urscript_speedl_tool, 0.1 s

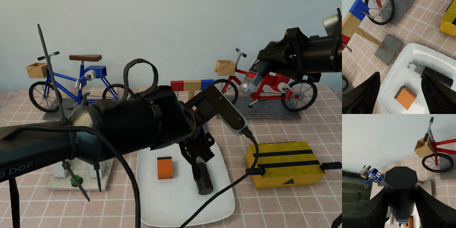R 204 260 411, -62 46 63, 66 75 9, 36. L 39 370 310, 23 77 59, 58 37 -72, 57. Camera 541, -2 72 70, 100 2 0

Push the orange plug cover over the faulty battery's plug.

speedl(in_tool([0.000, 0.000, 0.000, 0.00, 0.00, 0.00]), a=5) # right
rq_move(255) # right
speedl(in_tool([-0.071, 0.005, 0.029, 0.09, -0.24, -0.65]), a=5) # left
rq_move(105) # left
